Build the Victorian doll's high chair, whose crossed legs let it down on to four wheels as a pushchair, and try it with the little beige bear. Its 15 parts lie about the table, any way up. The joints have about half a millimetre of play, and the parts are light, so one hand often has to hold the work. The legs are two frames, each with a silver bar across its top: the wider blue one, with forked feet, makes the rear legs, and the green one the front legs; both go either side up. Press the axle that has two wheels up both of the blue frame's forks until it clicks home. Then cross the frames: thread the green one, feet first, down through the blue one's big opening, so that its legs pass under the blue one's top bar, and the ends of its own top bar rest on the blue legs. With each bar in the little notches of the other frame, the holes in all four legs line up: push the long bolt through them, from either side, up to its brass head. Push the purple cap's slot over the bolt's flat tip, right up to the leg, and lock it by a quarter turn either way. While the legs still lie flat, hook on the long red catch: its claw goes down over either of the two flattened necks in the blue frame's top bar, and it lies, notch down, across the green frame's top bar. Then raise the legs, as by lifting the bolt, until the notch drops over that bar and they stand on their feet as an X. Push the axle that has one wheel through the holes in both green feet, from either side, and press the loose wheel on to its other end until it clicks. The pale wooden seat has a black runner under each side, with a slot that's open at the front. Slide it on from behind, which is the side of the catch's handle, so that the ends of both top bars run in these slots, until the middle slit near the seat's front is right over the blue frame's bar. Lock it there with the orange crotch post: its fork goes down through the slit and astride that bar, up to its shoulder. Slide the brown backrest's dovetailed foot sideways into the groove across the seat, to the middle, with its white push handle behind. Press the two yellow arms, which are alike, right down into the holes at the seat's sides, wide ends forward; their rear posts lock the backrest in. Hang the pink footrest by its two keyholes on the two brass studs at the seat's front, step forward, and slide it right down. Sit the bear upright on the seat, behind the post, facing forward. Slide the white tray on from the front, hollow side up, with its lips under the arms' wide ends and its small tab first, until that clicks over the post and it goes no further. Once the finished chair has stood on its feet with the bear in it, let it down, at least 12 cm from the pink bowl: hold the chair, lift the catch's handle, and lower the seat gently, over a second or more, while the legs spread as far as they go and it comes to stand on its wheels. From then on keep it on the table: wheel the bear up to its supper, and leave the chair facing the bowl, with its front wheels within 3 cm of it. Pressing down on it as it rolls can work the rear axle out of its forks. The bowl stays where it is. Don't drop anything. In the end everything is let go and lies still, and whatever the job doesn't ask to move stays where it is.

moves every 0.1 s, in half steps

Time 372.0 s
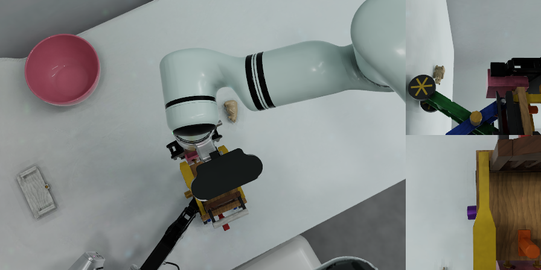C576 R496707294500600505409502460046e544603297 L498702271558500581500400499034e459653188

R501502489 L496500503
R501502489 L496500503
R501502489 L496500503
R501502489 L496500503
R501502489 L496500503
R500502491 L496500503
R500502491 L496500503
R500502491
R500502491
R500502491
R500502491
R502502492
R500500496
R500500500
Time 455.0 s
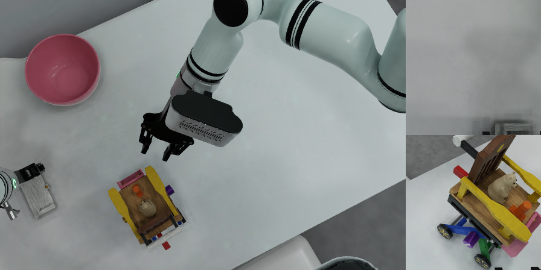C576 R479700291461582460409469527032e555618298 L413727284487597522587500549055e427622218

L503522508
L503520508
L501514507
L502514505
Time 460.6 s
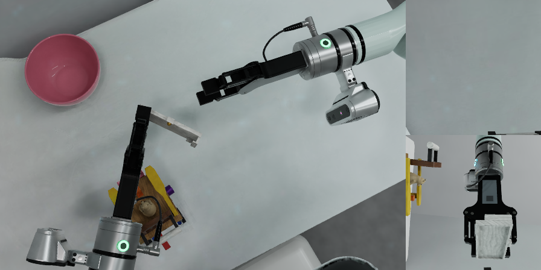C576 R499654302406493465511401491055e592640285 L479657297517496598513401494044e456647164

L511498505508502493490
L505500503
hold
hold
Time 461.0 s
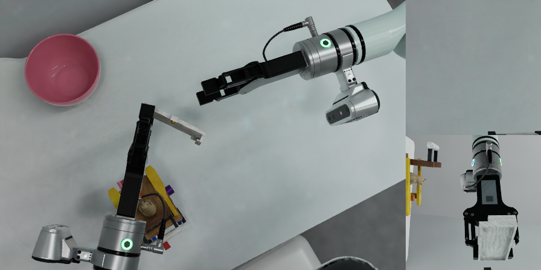C576 R499654302406493465511401491055e592640284 L480657297518493598511401491044e456647165

hold
R510514480
R519528463499500497500
R515526470
R493516478
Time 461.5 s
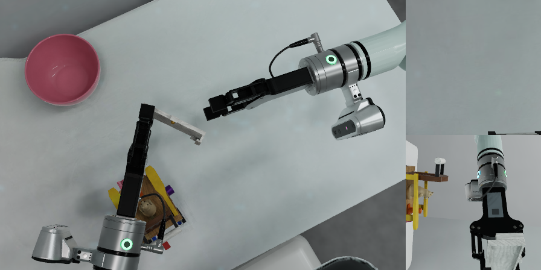C576 R501657297406493466510401491055e595642280 L480657297518493598511401491044e456647165

R477510479
R476510477
R479506485
R480502490
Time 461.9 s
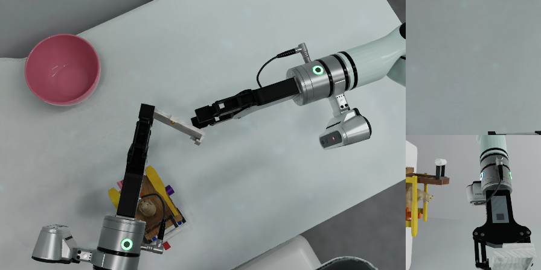C576 R496658294406493466510401491055e594644278 L480657297518493598511401491044e456647165

R483500494
R486502493
R491502495
R489500495
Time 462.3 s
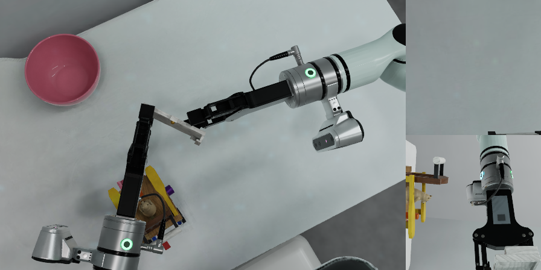C576 R494658293406493466510401491055e593645277 L480657297518493598511401491044e456647165

R488500494
R486500493
R489502495
R495502497
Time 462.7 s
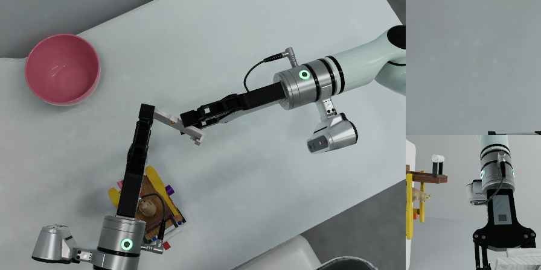C576 R492658292406493466510401491055e592646277 L480657297518493598511401491044e456647165

hold
R499502497499500497460
R499502497499500497460
R501500498501500498460
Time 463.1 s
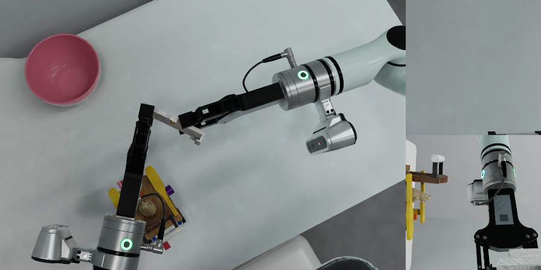C576 R491658292406494466509401492044e592646276 L480656297518493598511401491044e456647165

R501500498500498500460
R501500498500500500460
hold
hold
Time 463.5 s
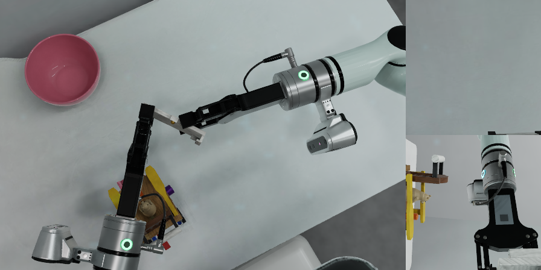C576 R492658292406494466509401491044e593646276 L480656297518493598510401491044e456647165

hold
hold
L500502500500500500514
L500502500500500500509
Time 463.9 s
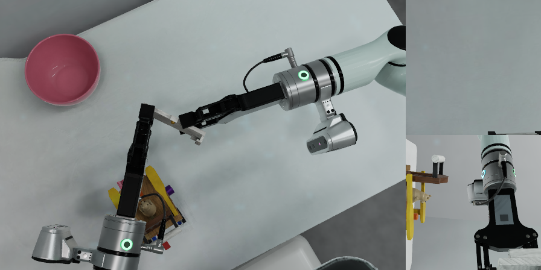C576 R492658292406494466509401491044e593646276 L480657297518493598511401491048e456647165

L500502500500500500507
L500496500
L500496500
L502496501
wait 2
L497500483
L493500465
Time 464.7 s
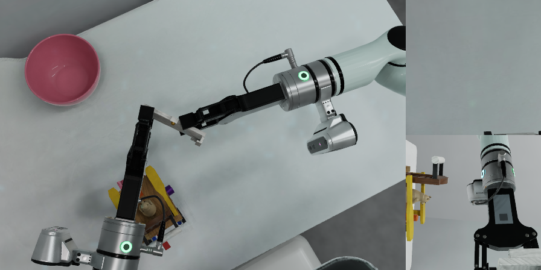C576 R492658292406494466509401491044e593646276 L479657295518492598511401490052e455646163

L490508445496502507468
L489510434495506515468
R492514503515498497490 L487516437493512523479
R485526503531496496490 L485522445492518529500
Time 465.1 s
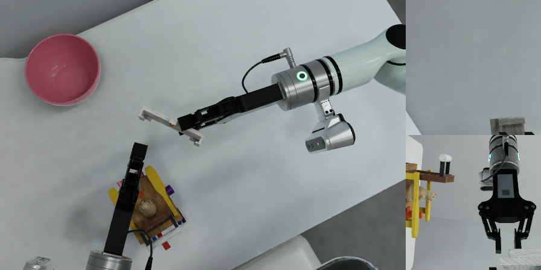C576 R491660292406498465508402484044e592645277 L477659284524498597522403493020e448638156

R479528505538496497490 L484522456494520533500
R478528504536496496490 L486522461496520534500
R476528503537494494490 L486524466494520533500
R475526501537492494490 L485528468494522533500
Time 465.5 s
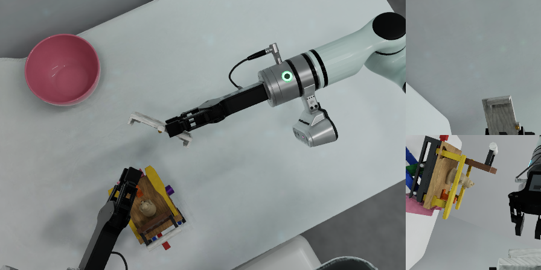C576 R486666293408510463506409459044e590644280 L474663276537508593542410491020e436628155

R475524501536492496490 L486528470497522532500
R475526501536490496490 L485530472497522532500
R475526501536488496490 L484532474498524530500
R474524502536488496490 L483532476500524531500
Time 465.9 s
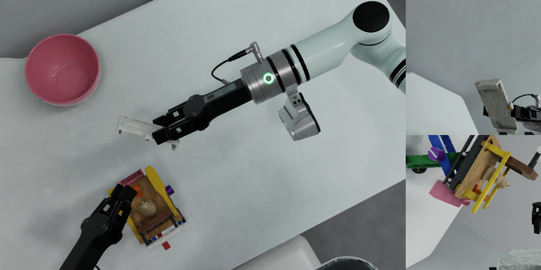C576 R481671293411523461507422438044e586642284 L472668271548518586559421484020e427620159

R474524502536488496490 L485532477500524531500
R473524500536488496490 L487530478501526530500
R474524498536486496490 L486532479502526528500
R474524498536484496490 L485534481502526528500
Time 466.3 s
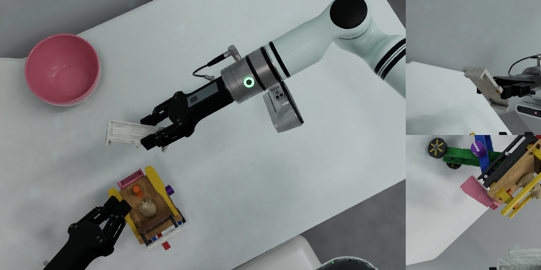C576 R476677293415535461512440421044e582639287 L469675267558528577569434472020e421614165

R474524498533482497490 L486534479502528526500
R476524499533482497490 L485534481504530527500
R477522497531482496490 L487536482505530525500
R476522494531482496490 L486536484506528523500
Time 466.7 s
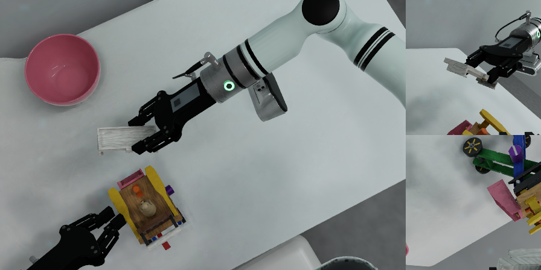C576 R472682293421547460521459411044e575636291 L466682263567537565573448455020e418613173

R478522495531480496490 L486538484505528521500
R478522495533478497490 L490540484505530521500
R479520496531478496490 L492542485507532522500
R481518493530478495490 L493542483508532520500
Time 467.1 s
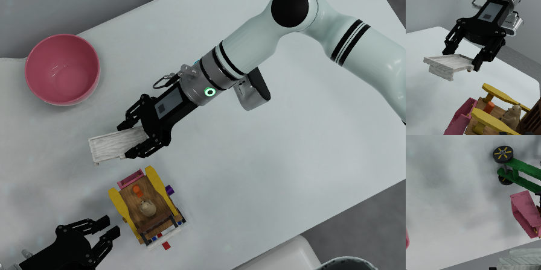C576 R468687292429558461533479408044e569632293 L464690259573545552568462437020e417615182

R484518492529476497490 L495546484507532517500
R487516491529474497490 L495548484508532515500
R492510494517486497490 L500530491504520509500
R497504492513488497490 L502526492502514505500
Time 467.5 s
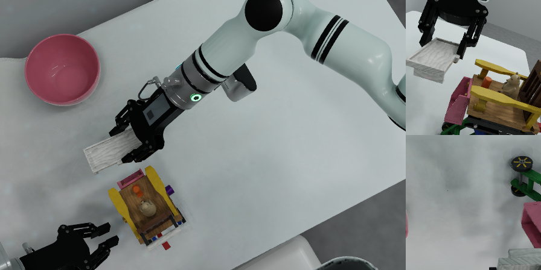C576 R466689291435566461545492411044e564629294 L462698257577550540559471424020e418619191

R502506492513488497490 L503530490504516506500
R500504491514488498490 L501534489504516506500
R499504493512488499490 L504524493503512504500
R500502496507492499490 L503518495501508503500
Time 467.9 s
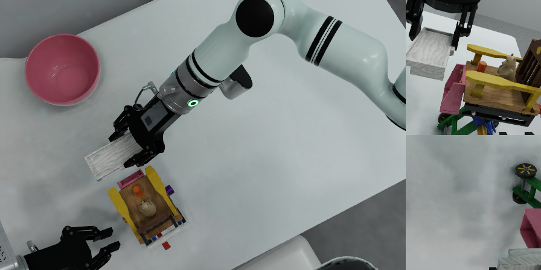C576 R466690289439569462552499414043e562628295 L462703255578552535553475419020e420622196

R504500493 L504510497
R508500488 L501504498
R510502489503498499490
R509502491
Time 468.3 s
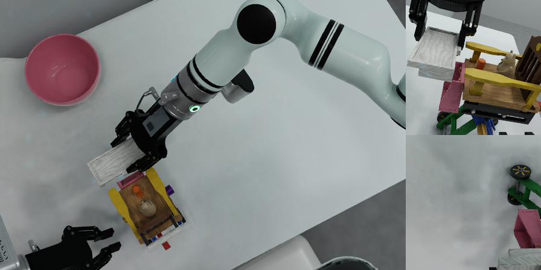C576 R467690287440570462553499415043e564629294 L463704255578552533551475418020e421623198

R507500490
R507500495
R504502500
hold
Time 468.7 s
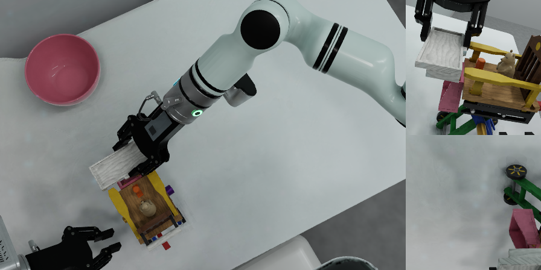C576 R468690286440570462553500415043e565630294 L463704255578552533551475418020e420622197

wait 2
L505476498502500505500
R501500503 L510450498505502512500
L508432497507502517500
L509430500505500521500
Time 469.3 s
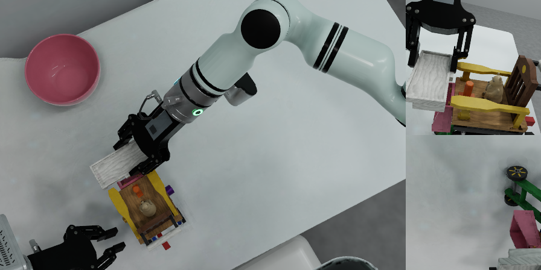C576 R468690286440570462553500415043e566629294 L466694255574558534552481417020e415611190

L512434499506500519500
L517438502508500520500
L523438503507500522500
L523446503506502519500
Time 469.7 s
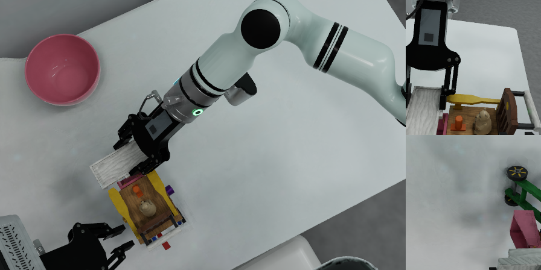C576 R468690286440570462553500415043e566629294 L470683255567564536554491416020e412595184

L524472510506504519492
L530492515505502521492
L526494511505502512495
L517504511504502505500
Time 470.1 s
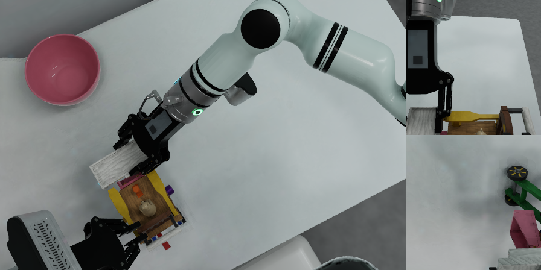C576 R468690286440570462553500415043e565629294 L476680257560570538553500415013e412587187

L512518511
L520516510
L515512510
L512510508
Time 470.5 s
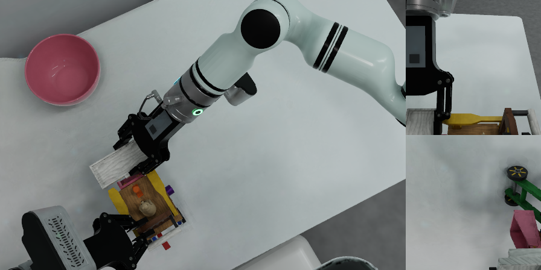C576 R468690286440570462553500415043e565629294 L478683259560571538553500415013e412590190

L508510506
L508510506
L508510506
L510510507
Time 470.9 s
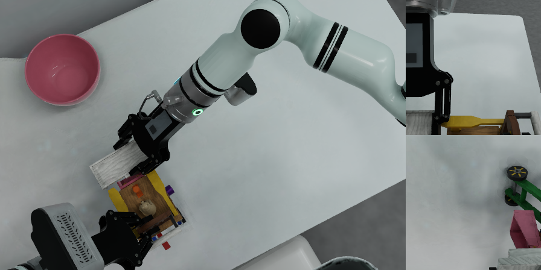C576 R468690286440570462553500415043e565629294 L480685260560571538553500415013e412591192

L506506505
hold
L499500502500500500487
L499500502500500500487
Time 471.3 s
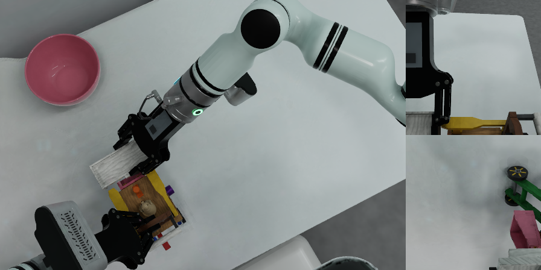C576 R468690286440570462553500415043e565629294 L481686261560571538553500415008e412592193

L500500500500500500493
L500498500500500500493
L500498500500500500493
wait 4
R502500496
R505500491
R507500486
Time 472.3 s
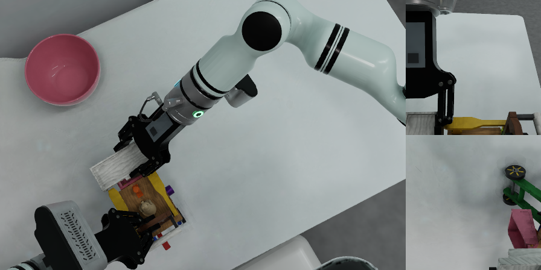C576 R469690285440570462553500415044e566630294 L481685261560571538553500415008e412592193

R509502487
R509502487
R511502488
R510500485
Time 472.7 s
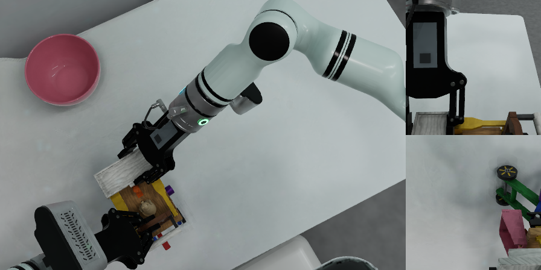C576 R470690283440570462553500415044e569631294 L481685261560571538553500415008e412592193

R510500485
R507500490
R506502492
R507502490
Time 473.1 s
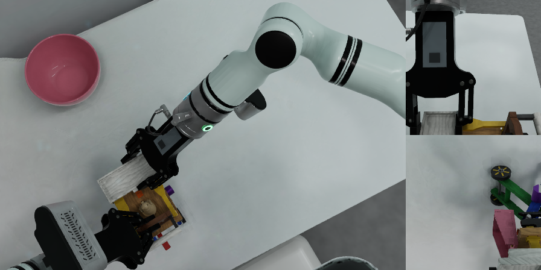C576 R472690280440570462553500415044e571632294 L481685261560571538553500415008e412592193

R506502492
R506502492
R507502490
R505500491
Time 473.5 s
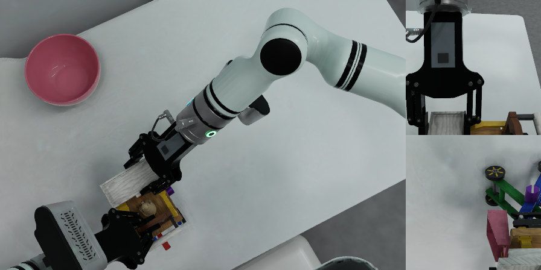C576 R473690278440570462553500415044e573633293 L481685261560571538553500415008e412592193

hold
hold
hold
hold
R501502498500500500514 L500500500500500500514
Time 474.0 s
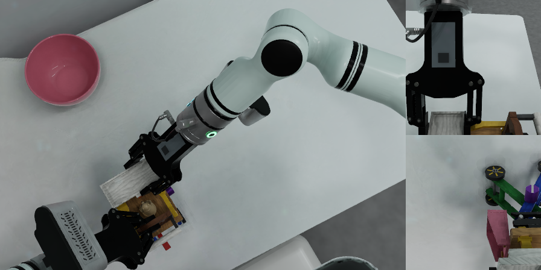C576 R473690278440570462553500415044e573633293 L481685261560571538553500415008e412592193

R501502498500500500509 L500500500500500500508
R501500498500500500507 L500500500500500500506
hold
hold
